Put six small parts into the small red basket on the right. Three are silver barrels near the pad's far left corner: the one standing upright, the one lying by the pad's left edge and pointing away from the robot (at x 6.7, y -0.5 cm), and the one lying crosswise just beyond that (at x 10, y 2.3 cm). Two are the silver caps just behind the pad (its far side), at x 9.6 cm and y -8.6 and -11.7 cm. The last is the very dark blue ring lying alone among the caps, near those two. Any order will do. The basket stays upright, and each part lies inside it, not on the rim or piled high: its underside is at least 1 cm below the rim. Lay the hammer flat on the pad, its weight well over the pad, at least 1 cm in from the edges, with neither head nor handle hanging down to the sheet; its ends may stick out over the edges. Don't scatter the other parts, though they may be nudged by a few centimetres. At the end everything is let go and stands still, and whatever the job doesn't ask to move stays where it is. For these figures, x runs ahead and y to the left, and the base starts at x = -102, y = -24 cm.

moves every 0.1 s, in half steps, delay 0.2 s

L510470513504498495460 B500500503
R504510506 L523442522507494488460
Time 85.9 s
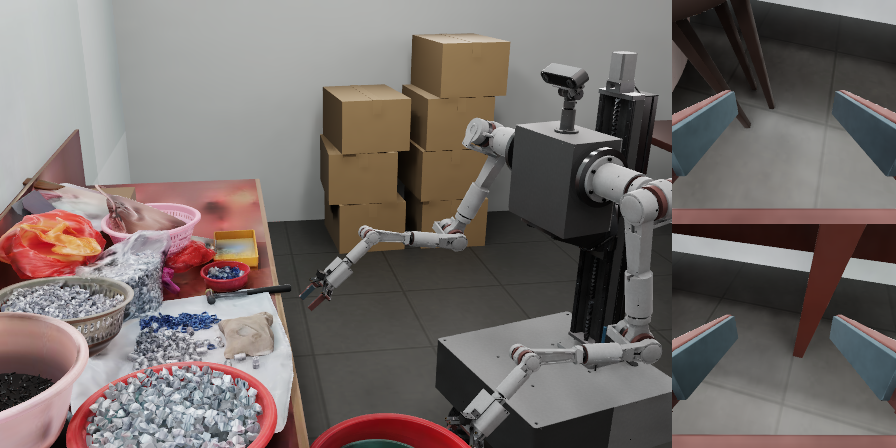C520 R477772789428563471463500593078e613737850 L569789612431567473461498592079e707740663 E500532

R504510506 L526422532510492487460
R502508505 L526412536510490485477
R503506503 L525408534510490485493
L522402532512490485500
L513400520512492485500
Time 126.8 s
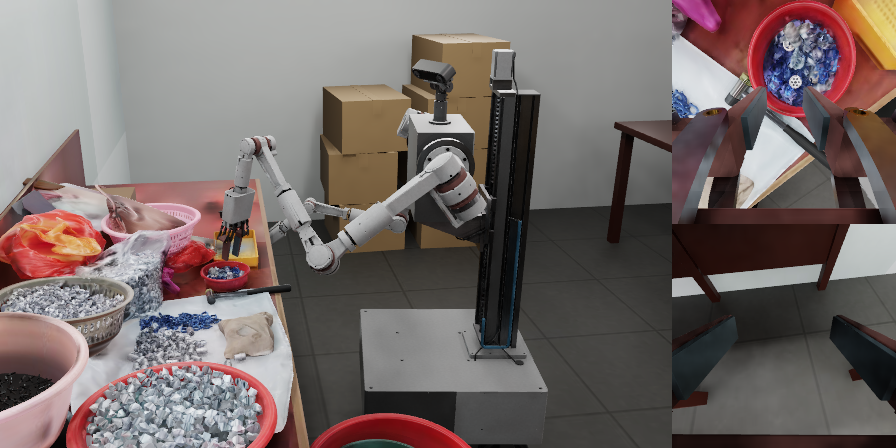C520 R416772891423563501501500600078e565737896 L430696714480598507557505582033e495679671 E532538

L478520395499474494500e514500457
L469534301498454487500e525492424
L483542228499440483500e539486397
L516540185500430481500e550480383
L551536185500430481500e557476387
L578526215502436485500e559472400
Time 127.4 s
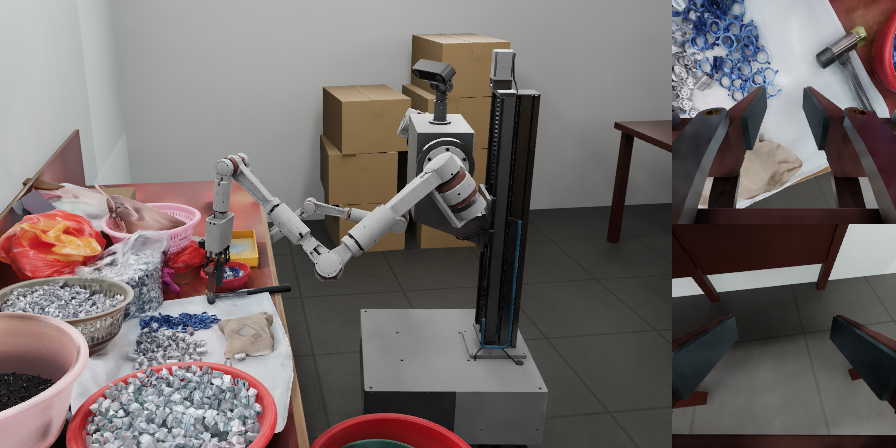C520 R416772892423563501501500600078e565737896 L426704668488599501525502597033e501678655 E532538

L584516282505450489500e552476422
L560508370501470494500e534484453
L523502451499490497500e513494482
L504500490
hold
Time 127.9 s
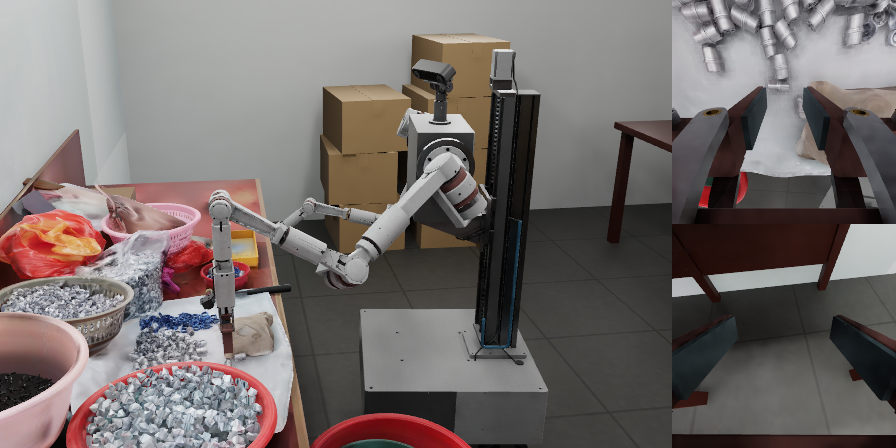C520 R416772890423563500501500600078e565737896 L443709609500600499480501598033e514672634 E532538

hold
hold
L502508501500514500500
L502516501502528501500
L502524501500518500500
L501528498
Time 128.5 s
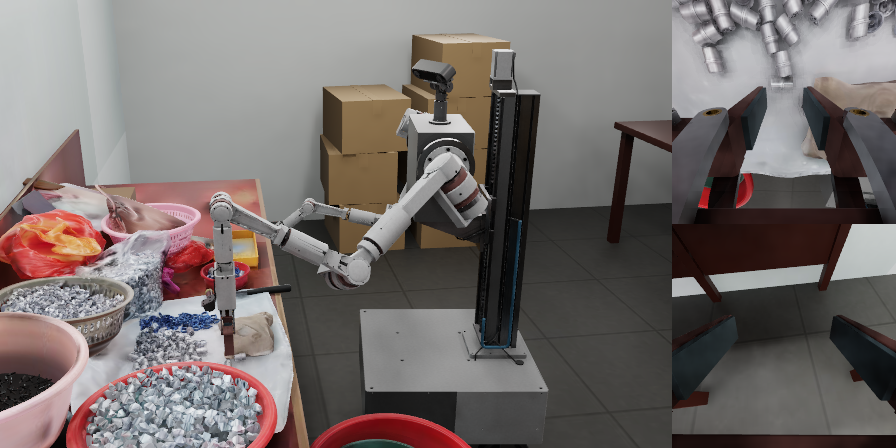C520 R416772890423563500500500600078e564737896 L444710609499600500488500599033e515673633 E532538

L500530500
L500528500
L500528500
L500528500
L500526500
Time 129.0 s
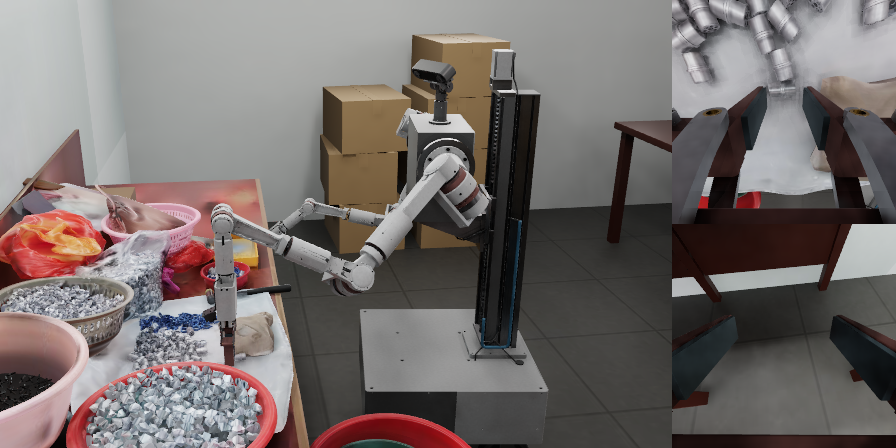C520 R416772890423563500500500600078e564737896 L444717609499600499492501600033e517676633 E532538

L502514501500500500479
L502504501500500500479
L501500498500500500486
L501500498500500500487
L500502500500500500487
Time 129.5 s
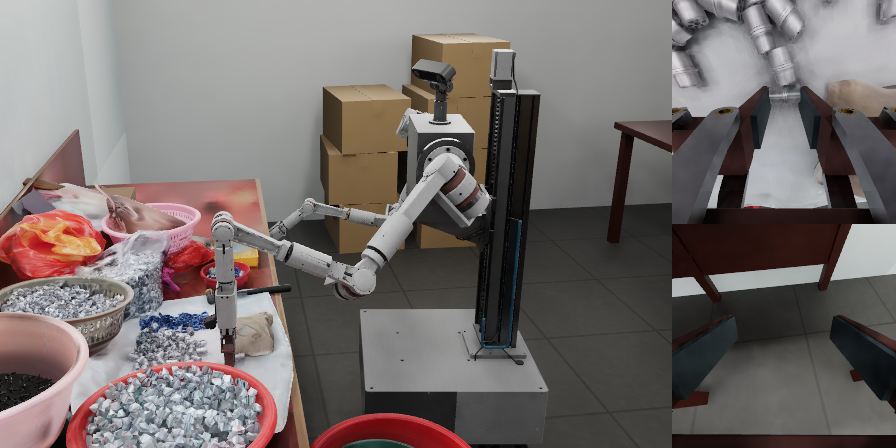C520 R416772890423563500500500600078e564737896 L444721608499600499492501600025e518678633 E532538

L500500500500500500487
L503480499
L504462500
L502430504
L500406504
L491408534
L483416565
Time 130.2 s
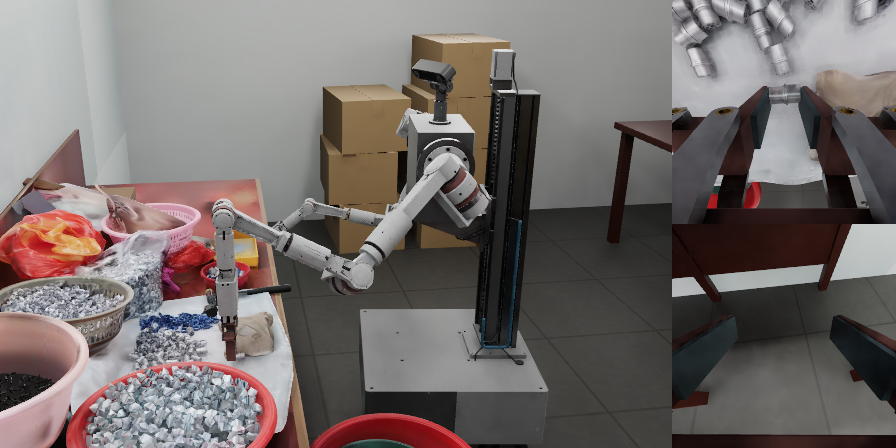C520 R416772890423563500500500600078e564737896 L444711610500600499493501600025e516674633 E532538

L490456543
L495488511
L500500500
hold
hold
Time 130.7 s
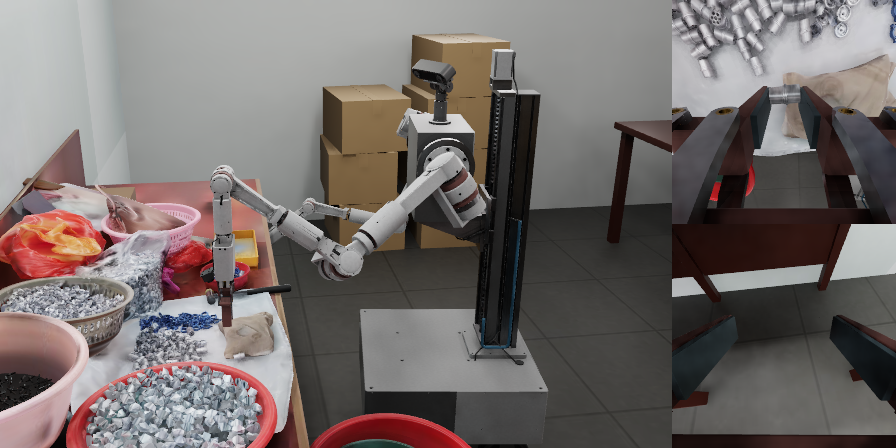C520 R416772891423563500501500600078e564737896 L442697619499600500494500600025e510668636 E532538

L492504514e496502507
L472512549499498502490e484512526
L450522596498496503490e471524548
L436532641499498506490e461534570
L432534679499498509490e459540590
L433530710501498510490e457540603
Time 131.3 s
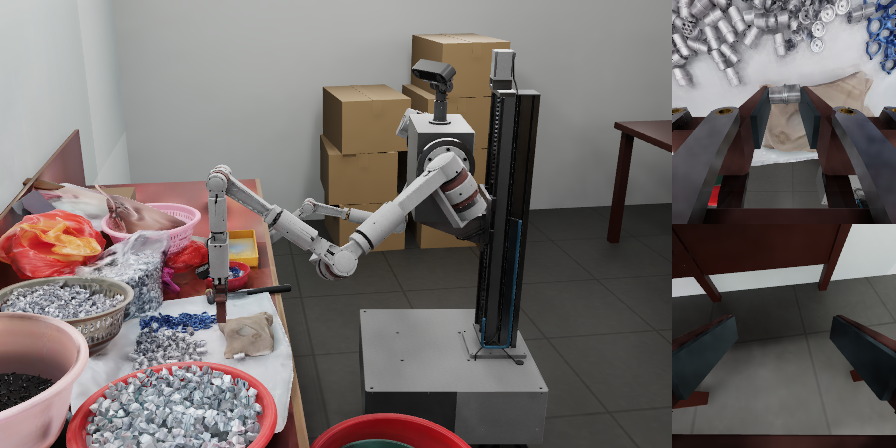C520 R416772890423563500500500600078e564737896 L435701632497600498490501599025e506671643 E532538

L444522724504500512490e462536611
L458514731508500514490e470536613
L476506718509498512490e478530604
L490500691510500511490e485522592
L498494647511502509490e491518572
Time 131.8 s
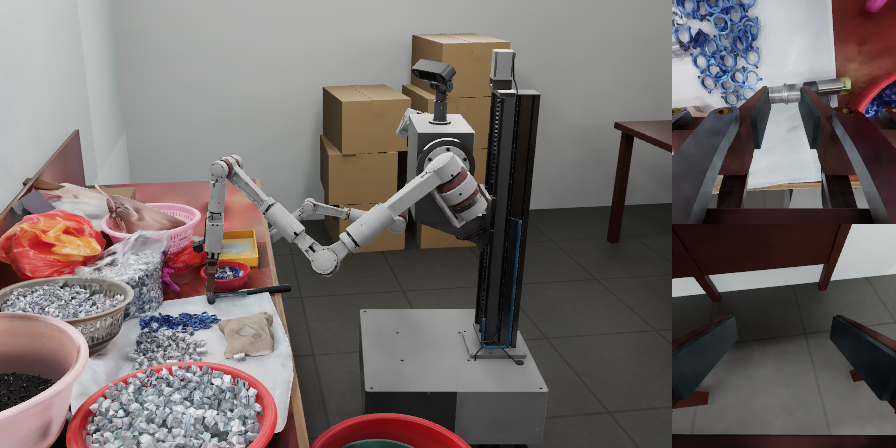C520 R416772890423563500500500600078e564737896 L420706689486599502486496599025e497680669 E532538

L503494586506502506490e497510543
L503498533e499504516
L500500507
hold
hold
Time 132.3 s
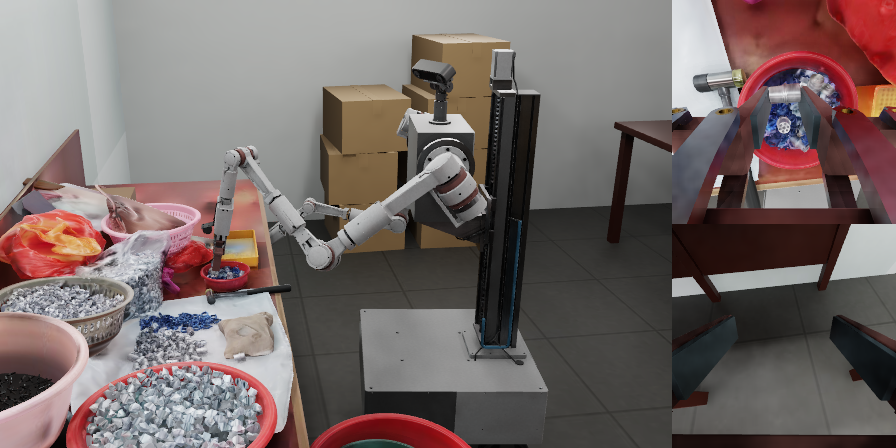C520 R416772891423563500501500600078e565737896 L420705716480598507487490599025e495684684 E532538

hold
L499512502
L498524503
L501530503
L502530504
L501528506
L500522504
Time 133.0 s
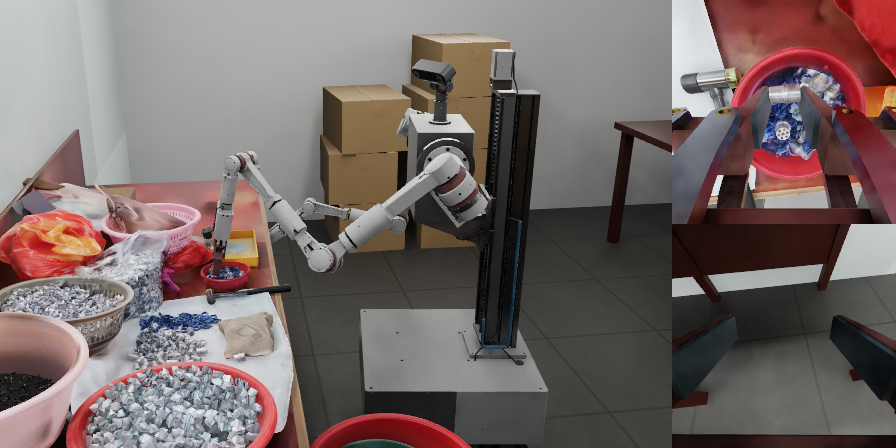C520 R416772891423563500501500600078e565737896 L419710717480598507487490599025e496686684 E532538

L502512501501500498514
L500504500500500500510
L500500500500500500507
hold
hold
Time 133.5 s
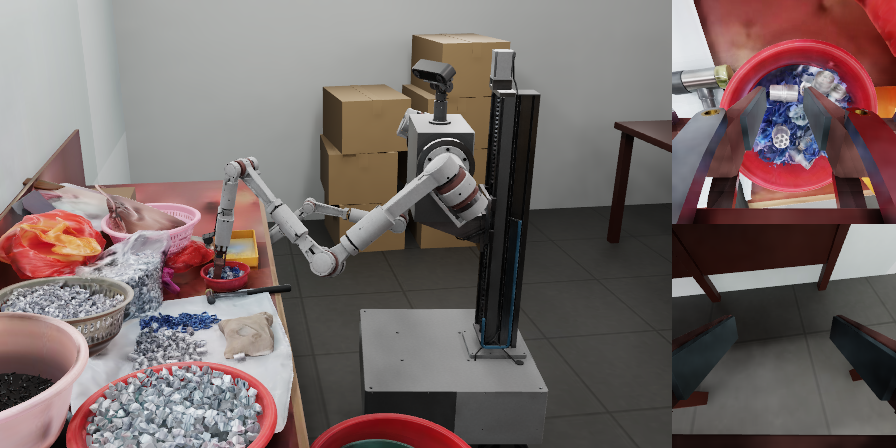C520 R416772891423563500501500600078e565737896 L419713718480598507487490599034e497688684 E532538

hold
L500470500
L500440500
L504424482
L511418467
L505450480
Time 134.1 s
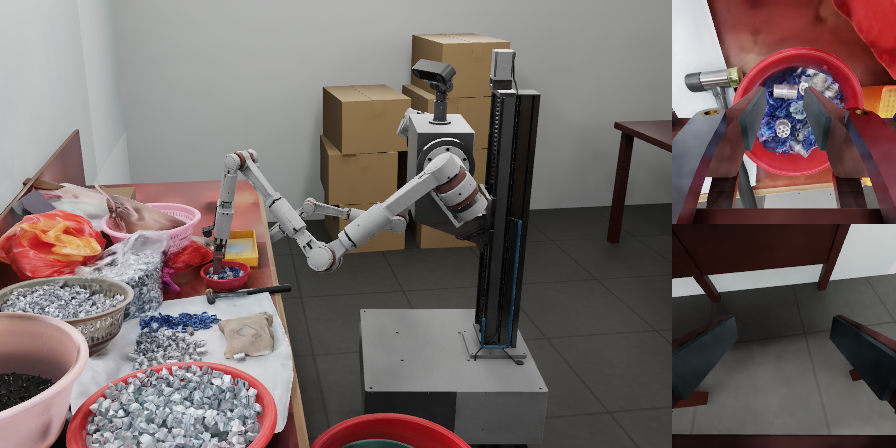C520 R416772891423563500501500600078e565737896 L420706717480598507487490599034e495685684 E532538

L499486494
hold
hold
L499502486500492500500e502502497
L496508439502470497500e507506481
L494518379505444491500e512508461
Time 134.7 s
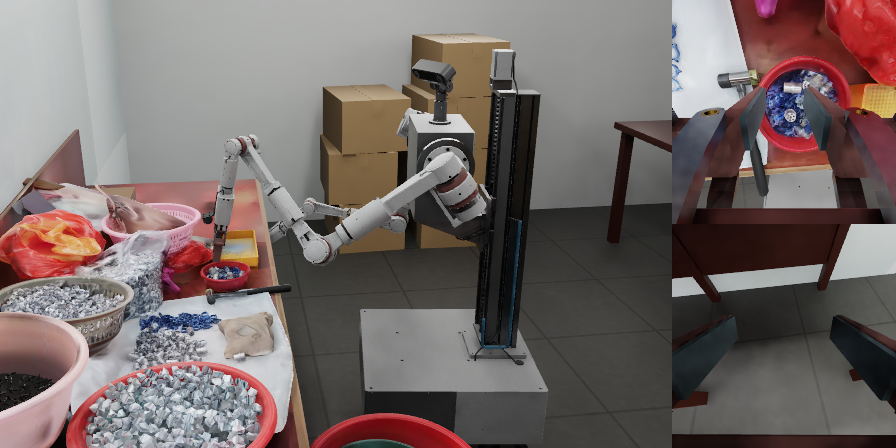C520 R416772891423563500501500600078e565737896 L421697713480598507486490598034e493679682 E532538

L503524331506424490500e517510445
L520526299507408488500e524512435
L540530281508396486500e528510428
L561530277507394485500e531508425
L578526292506398487500e533506431
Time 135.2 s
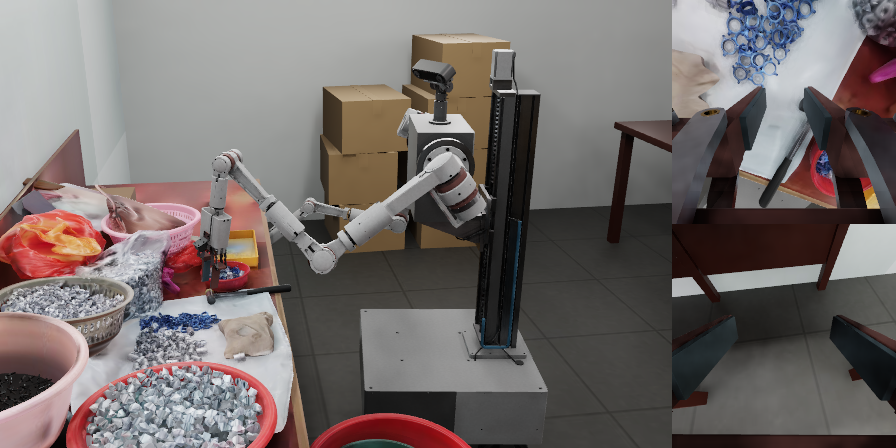C520 R416772891423563501501500600078e565737896 L423702673485599501427489567034e497681670 E532538

L586522318505406489500e533506438
L584518352505420489500e531502446
L567514394504438493500e522500460
L541508436502464497500e515502476
L516504477501488498500e505500491
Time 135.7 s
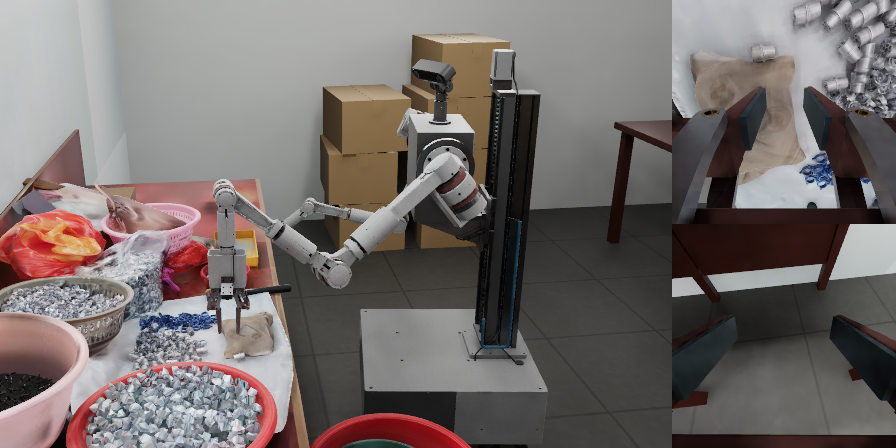C520 R416772891423563501501500600078e565737896 L443708625498600498401498486034e504683654 E532538

L505500496
hold
hold
hold
L501508491500514500500
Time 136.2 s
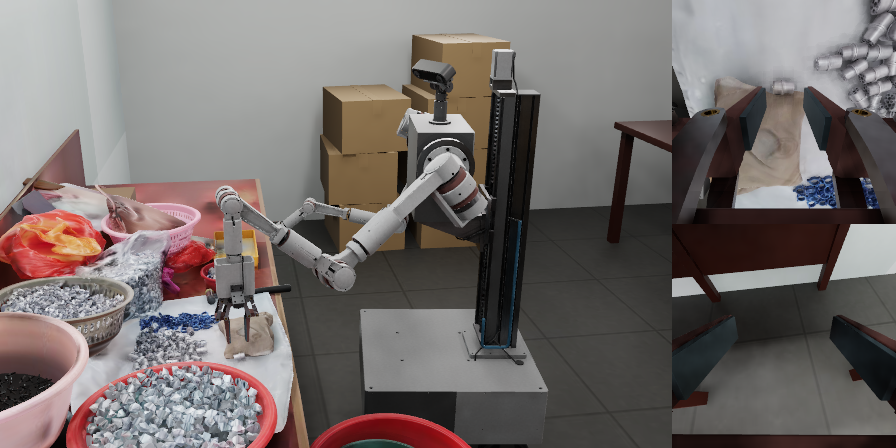C520 R416772891423563500501500600078e565737896 L448709618500600498403499474034e507683651 E532538

L503516483500530500500
L504512486501520498500
L503516495
L500524500
L501528503
L501528503
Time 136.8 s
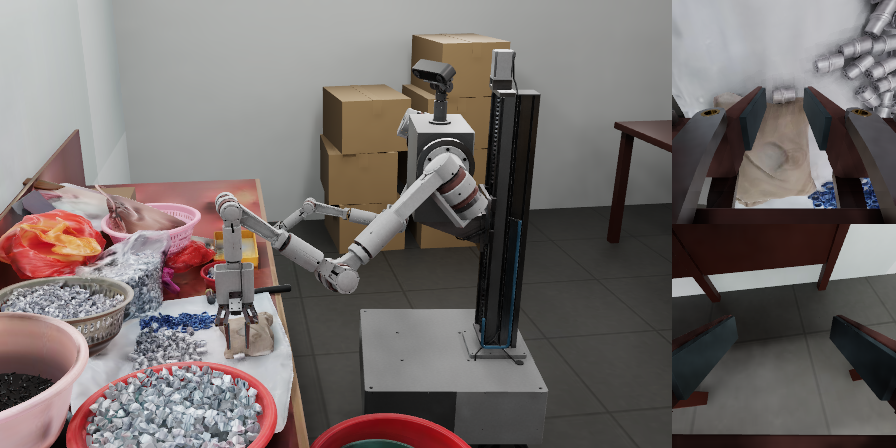C520 R416772891423563501501500600078e565737896 L448713616500600499401500488034e509684649 E532538

L501528503
L501528503
L502524501
L502512501500500500478
L500502500500500500478
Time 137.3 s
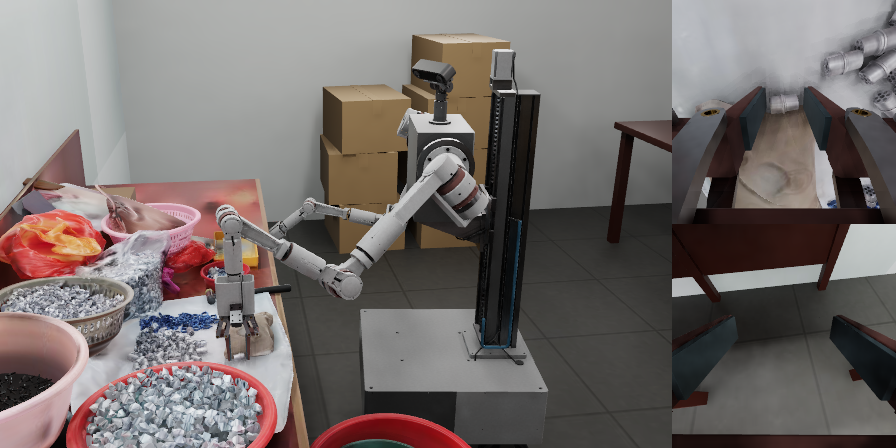C520 R416772891423563501501500600078e565737896 L448720616501600499401500488034e511688650 E532538

L500500500500500500485
L500500500500500500487
L500500500500500500487
L500500500500500500487
L501482494
L501462487
L499430494
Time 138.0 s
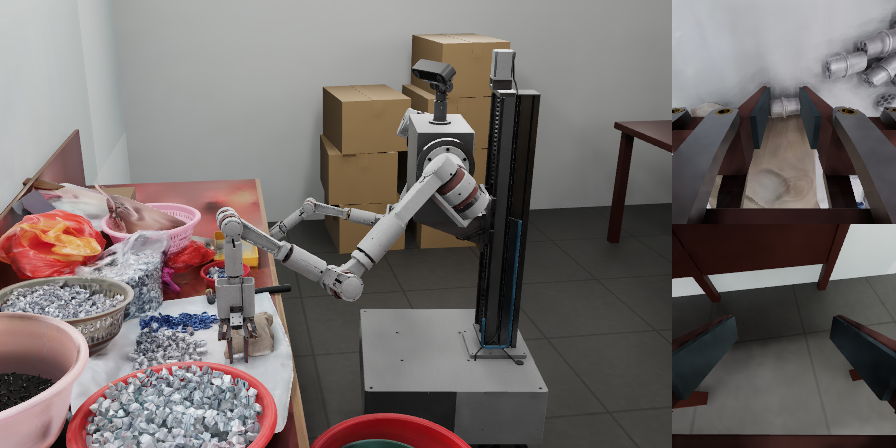C520 R416772891423563501501500600078e565737896 L448721616501600499401500487026e511688650 E532538

L498404503
L488408535
L482420564
L488458542
L495488509
